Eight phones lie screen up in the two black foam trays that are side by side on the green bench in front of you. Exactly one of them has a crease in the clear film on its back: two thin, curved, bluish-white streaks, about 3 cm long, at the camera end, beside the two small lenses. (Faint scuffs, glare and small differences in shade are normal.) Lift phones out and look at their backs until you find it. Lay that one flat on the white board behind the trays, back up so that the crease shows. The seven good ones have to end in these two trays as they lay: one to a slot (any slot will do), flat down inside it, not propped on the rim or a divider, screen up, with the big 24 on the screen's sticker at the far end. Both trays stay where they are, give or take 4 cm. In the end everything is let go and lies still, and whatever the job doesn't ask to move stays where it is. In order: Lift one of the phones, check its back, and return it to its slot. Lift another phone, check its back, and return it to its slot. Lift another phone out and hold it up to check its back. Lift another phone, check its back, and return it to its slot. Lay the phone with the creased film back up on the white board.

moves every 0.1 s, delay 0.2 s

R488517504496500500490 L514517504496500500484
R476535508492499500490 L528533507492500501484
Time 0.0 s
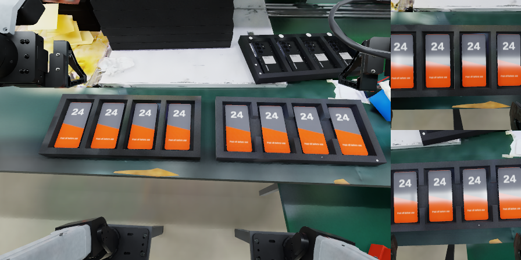C565 R575565304502588547600501493098 L437566309506590543600495496098

R467549511488499500494 L538546511490499501491
R467551514488501500500 L537546514490496501500
R470550517489504499500 L534545518492494502500
R470551518490504499500 L534545519492493502500
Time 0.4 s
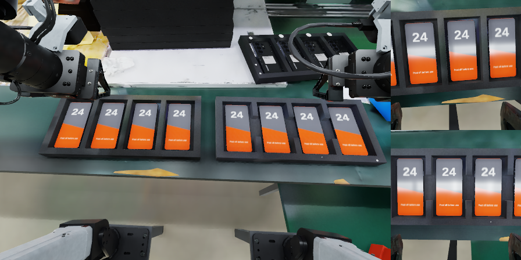C565 R566576305500593537600501497089 L448578309508594532599494491082

R469552517490504499500 L535546519492493502500
R468551517490504500500 L536546519492493502500
R467551517490504500500 L537547518492494502500
R467552516489504500500 L538548517492494502500
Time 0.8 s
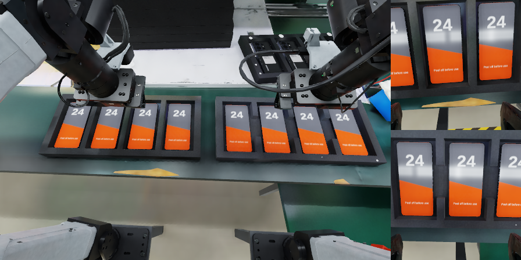C565 R555593309500597524600501498089 L461594313506598519600496492082

R466553514489503499500 L538548515491495502500
R466554513488503499500 L538548515491495502500
R467553511489502500500 L537547514491495501500
R469552511489502500500 L537544516492495501500
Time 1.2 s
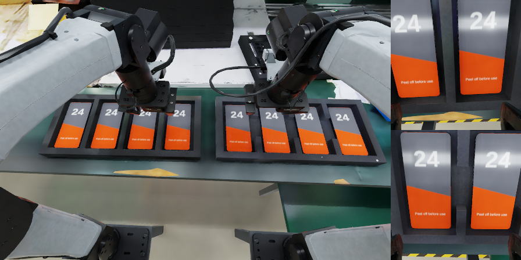C565 R544610314500599511600500498089 L474611316503600507600498494082

R478545510494502501500 L528539514496496499500
R485541508497502501500 L518537510499496499500
R492524504 L508522505500497498500
R495514499 L504512502
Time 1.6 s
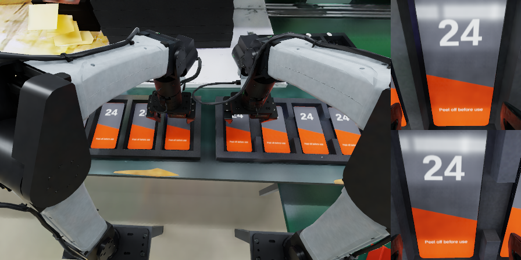C565 R536627318502600500600498498089 L484627320500600498600500496082

R496507497 L503505501
R497506495 L501504499
R497506493497500500500 L500504497
R498506492496500500500 L499504496497499501500
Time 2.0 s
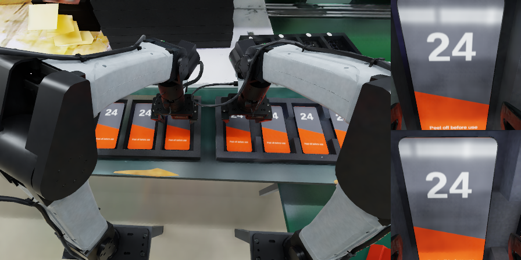C565 R535631320501600503600499496089 L485630322501600500600499497082

R498505493496500500500 L499504496497499501500
R499504494497500500500 L499502497
R500502495 L500500497
R501501496 L500499498
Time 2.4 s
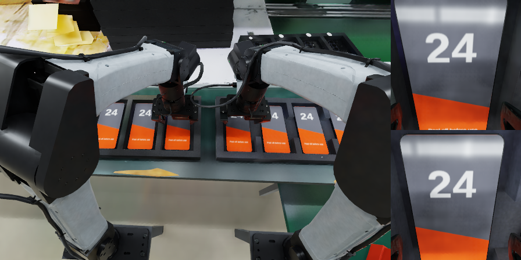C565 R534632319501600502600499496089 L485631321501600499600499498082

R501500497 L500498499
R501500498
hold
L501498501
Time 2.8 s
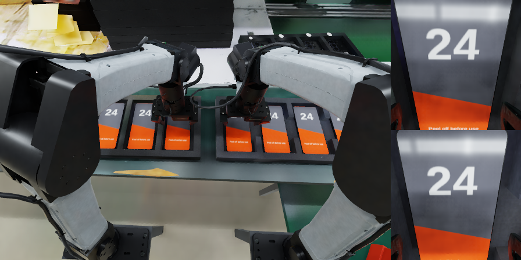C565 R534632318501600500600499496089 L485632321501600497600499498082

L501498502
L501499502
hold
hold
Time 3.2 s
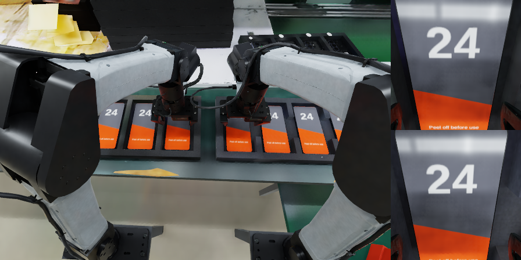C565 R534632318501600500600499496089 L485631321500600497600499498082

hold
R500504499 L502499501
R501510497 L504498500
R500514498 L503498500
R499515502 L502499499
R498512507503500501500 L500506499
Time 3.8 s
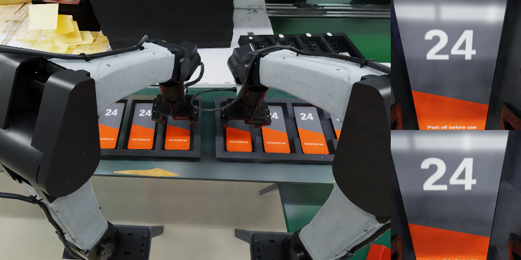C565 R535634316502600498600498496089 L486631321501600498600499498082

R497511508503500501500 L499511499
R498508507 L499516499
R498505506 L499520499
R498503506 L498519498
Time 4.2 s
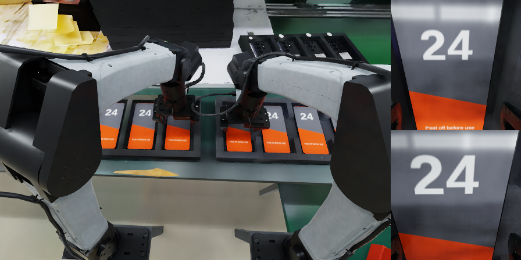C565 R535637316501600498600498496089 L486631321501600498600499498082

R498502505 L499516498
R498502505 L499511499
R499501504 L499508498
R499501503 L498507498
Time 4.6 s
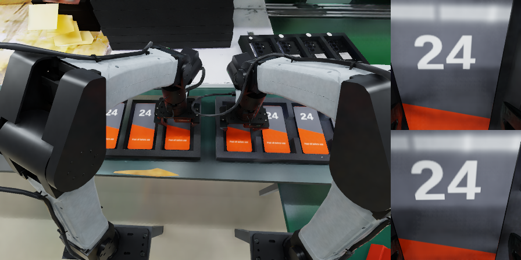C565 R535638316501600499600499496089 L486635321501600498600499498082

R499501502 L498507497
R499501502 L498507497
L498507497
L499506498
L500503499
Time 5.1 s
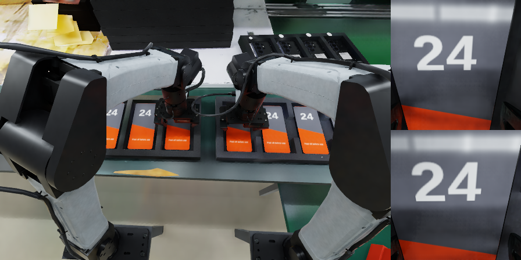C565 R534638317501600499600499496088 L486635321501600498600499498082

hold
L499502499
L499502499
hold
hold
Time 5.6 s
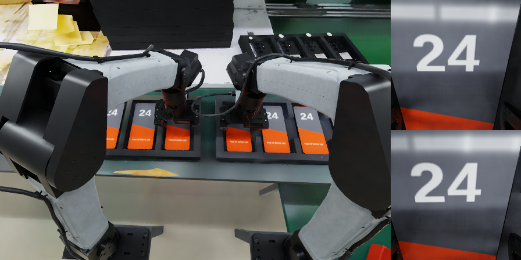C565 R535638317501600499600499496088 L486637321500600498600499498082

hold
L500501499500500500495
L500502500500500500495
hold
hold
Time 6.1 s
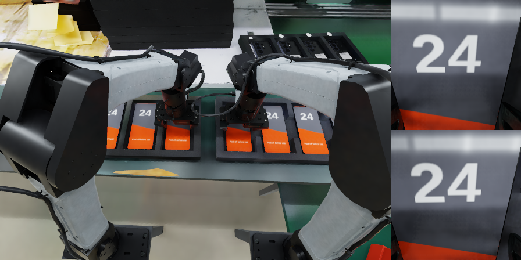C565 R535638317501600499600499496088 L486637320500600498600500498080

R499500501500500500479 L500500500500500500489
R499500501500500501479 L501500500500500500489
R501498501501500500489 L501500500500500500489
R502498500500500499490
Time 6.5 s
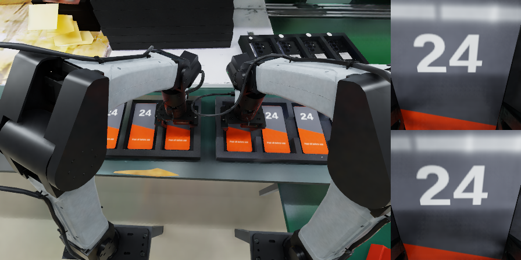C565 R534639317500600499600500496078 L485637320500600498600500498079

R502498500500500499490
R502498500500500499490
R500488502 L500490501
R499479503 L500481502
R499459503501501502490 L500461503501500497490
R499442501502501504490 L499440503502499495490
R499446499505502511490 L496442503505499487490
R499453497508502519490 L493447501508499480490
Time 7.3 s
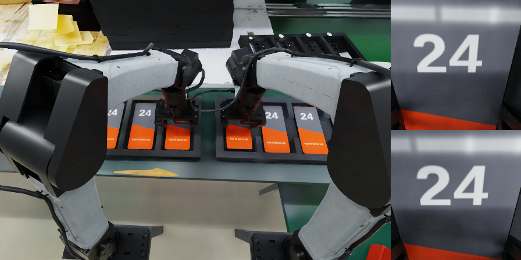C565 R533636318500600498600500496078 L486636320500600496600500498078

R499464495509503524490 L489456499510499476490
R499475494508502527490 L492465499510499474490
R494479496509501528490 L498469502511501472490
R489477501512500530490 L502468506513502470490
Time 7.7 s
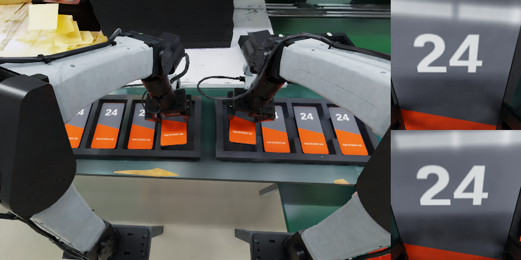C565 R534624317486599504599515491078 L482624319517599498599483503078

R487473503514500531490 L503465508516502469490
R487470505515500532490 L503463509517502469490
R487469506516499532490 L504462509518502469490
R486468506517499532490 L505461510518502468490
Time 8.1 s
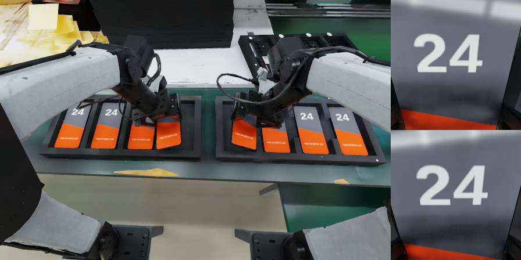C565 R535623315463592509592538487078 L479622317540592502591460507078

R486471505515498524490 L507465509516503476490
R487473506513497517490 L509467510515504483490
R488475507511496511490 L510470510514504489490
R490478505510496509490 L509472508512504492490
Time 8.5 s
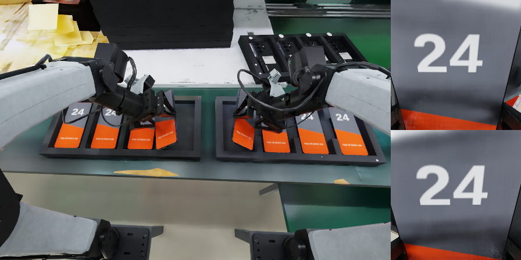C565 R534621315444581517580558486078 L477619318560580509579440508078

R492480503509497507490 L507474506511503494490
R493481503508497506490 L506475506511503495490
R495484503507498505490 L505478506509503496490
R497489502505498504490 L503486505506502497490
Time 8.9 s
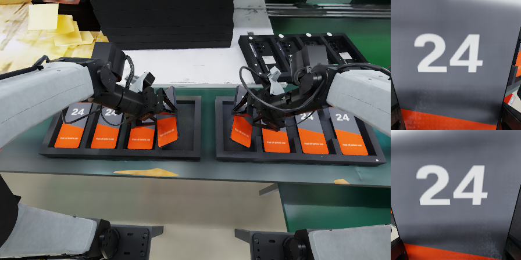C565 R532618316440578520578562490078 L478616319564576512576436504078

R499496501502499502490 L502494503503501499490
L500497503
L500498503
L499498503
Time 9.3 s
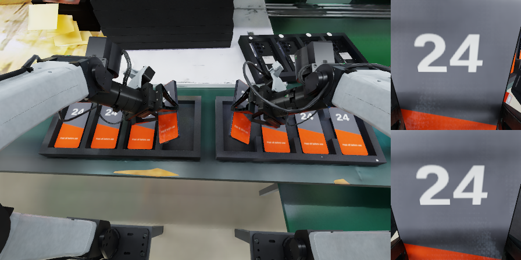C565 R531615317437574523575566495078 L480612319567573515574433499078

L500498503
L500498502
L499498502
L499499501
hold
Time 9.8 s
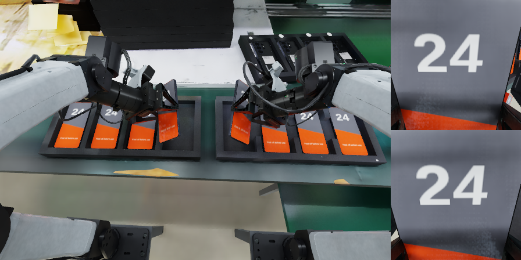C565 R531615317437574523575566495078 L480612320567573515574433498078

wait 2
R501504500499500492490 L501503501499499508490
R502507501498500485490 L502506502499499515490
R504509501498500478490 L503510502498499522490
R504508503498500474490 L502514500497498526490
R507508505498501472490 L497519499495496528490
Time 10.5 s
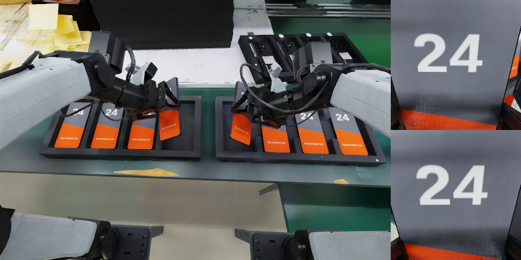C565 R531616316441578522579561495078 L481611321562577517578438495078

R511510506497502471490 L494523499494494530490
R513513505496503471490 L491526499494494531490
R514515504496503470490 L490528499493493532490
R514515502496503469490 L489527498494493532490
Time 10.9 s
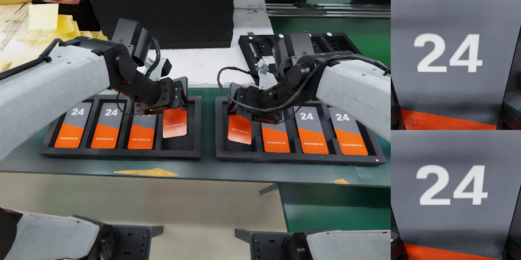C565 R530617317460589520591542499078 L485611322544588518590457492078

R514513503497503469490 L488525499495493533490
R515524504498504472490 L486537498495494530490
R516536504498504475490 L484548498496494527490
R515531504499504481490 L482543497496494521490
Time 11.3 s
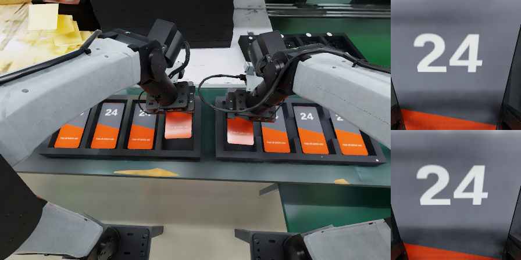C565 R531621317482597517598518500078 L488615322521596517598480493078

R513521504500504486490 L482532498497495516490
R511509504501504491490 L483521497498496511490
R508503505502503493490 L485516497498496509490
R507509503501503493490 L486523496498497509490
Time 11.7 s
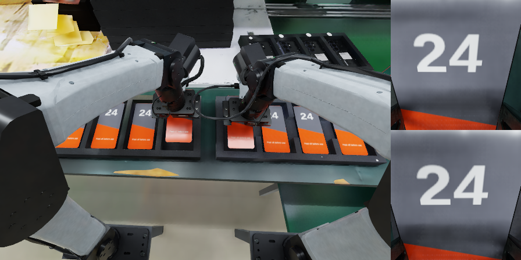C565 R533628317495599514600506499078 L488623322508598516600493495078

R508516503501503493490 L486529494497497509490
R507519497500502494490 L488531489496498508490
R506521490499502495490 L490528486496498507490
R505516490498502495490 L492522487496498506490
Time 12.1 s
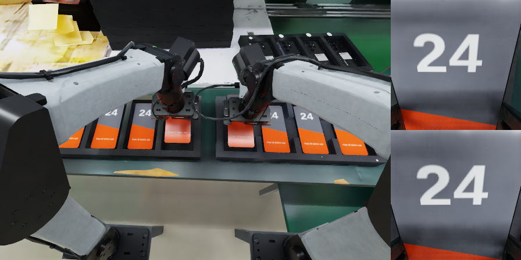C565 R534629318497599516600504498078 L486626322505599516600495497078

R503510494498501496490 L492518489496499505490
R503510493493501496490 L492517493493499505490
R504513492489501496490 L492520493489499505490
R504517493486501496490 L492523493486499505490
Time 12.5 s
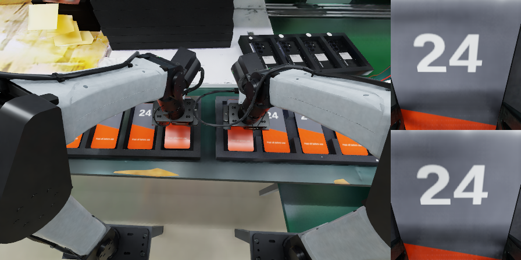C565 R534633316498599515600503497078 L486629320504599514600496497078

R504516494485500497490 L493521494485500504490
R504512495487500497490 L492517494487499504490
R504510495490500498490 L491515494489500504490
R505506495493500497490 L491512492491500504490
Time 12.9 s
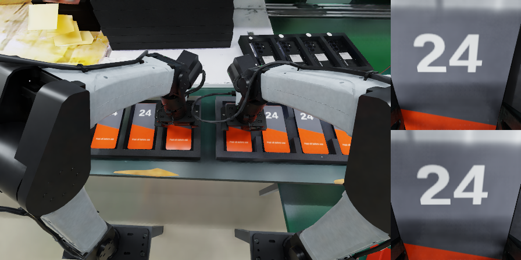C565 R533637316499600506600502497078 L487634320503600506600497498078

R505504495495500497490 L491510490492501504490
R505504495495500497514 L491508490493501504514
R505504495495500497505 L492507491494501504505
R505504495496500497500 L492507492494500504500
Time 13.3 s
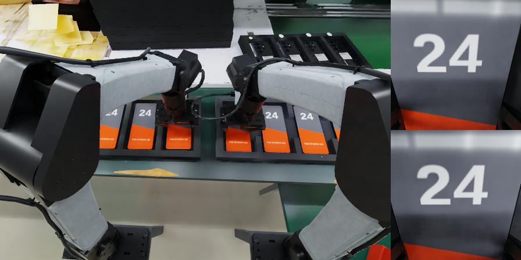C565 R533638316499600503600501497079 L486636321502600503600498498079

R503505495496499498500 L494508492494501503500
R504505495496499497500 L494509491495501503500
R504504495497500497500 L494508491495501503500
R504502496498500498500 L495505493497500503500
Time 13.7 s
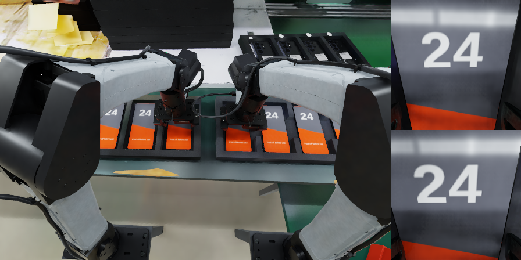C565 R534639317498600501600502496083 L486636321502600501600498498083

R502487498 L496491495497500502500
R501472501 L498476498497500501500
R507460503 L491464500
R513453505 L485456506
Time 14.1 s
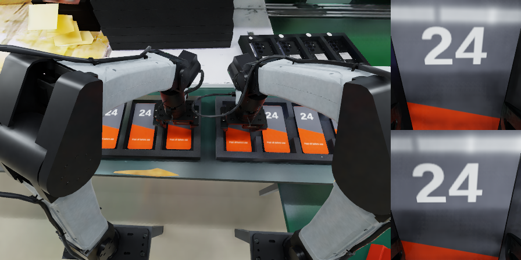C565 R534638316499600499600501496083 L485635320500600498600500498083

R536465500501500499507 L462467504501499499506
R557475497501500499507 L444476501502500499506
R571484496 L434483500503501498500
R572491495 L433489498503502499500
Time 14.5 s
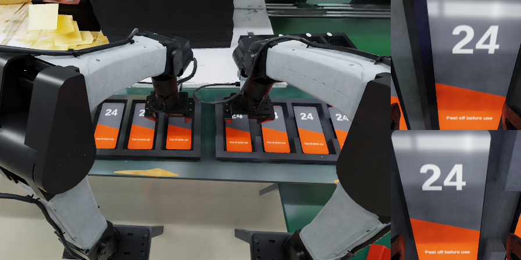C565 R536629318500600498600500497085 L481629321500600495600500498085

R550508495502497500500 L455504500504504499494
R530520497503495500500 L474518501504505499494
R511516500504495500500 L492514504506505499500
R502507506506496501500 L500505509507504499500
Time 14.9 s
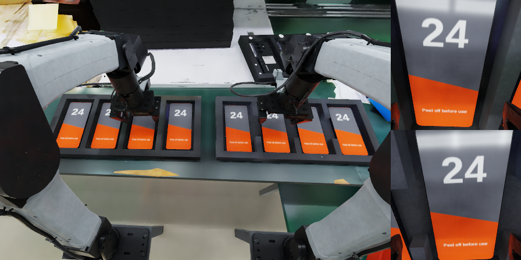C565 R561629316500600495600499492089 L457628320501600492600499503085

R501500510506498501500 L502498512507502499500
R501499507505499501500 L502497510506501500500
R500499504503500501500 L501496508506501500500
R500499504503500501500 L501496507505500500500
